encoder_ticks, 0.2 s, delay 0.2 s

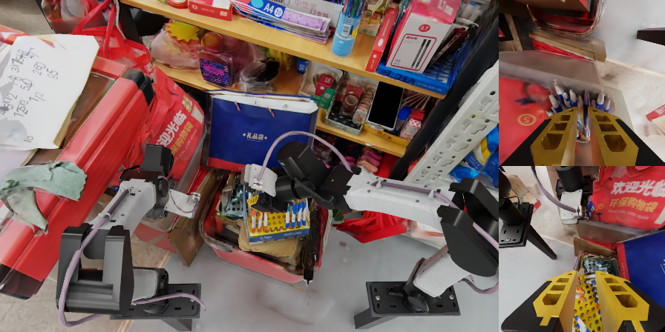R joints 53 94 58 -8 -19 -25, 220 75 138, 15 74 -65, 99 -12 10, 24. L joints -4 75 37 -38 -9 98, 242 320 46, 25 15 -96, -95 20 -22, 12. Camera -158 87 959, 49 0 -87, -1 -100 0
2652,3113,2710,1954,1837,1768,24,1997,2901,2466,1621,1947,3159,12

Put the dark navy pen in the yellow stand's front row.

2690,3032,2434,2517,1945,1996,24,2000,2892,2446,1629,1959,3157,11
